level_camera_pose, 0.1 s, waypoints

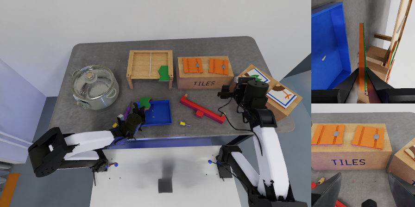R 325 602 405, 2 53 85, 100 0 -2, 61. L -76 750 373, 31 43 85, -3 -89 46, 8. Camera 862, -2 88 47, 100 2 0
R581651351502553585600500498061 L481687343531543585497411546008

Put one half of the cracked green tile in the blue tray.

R581651351502553585600500498062 L479699339530550581496415553000
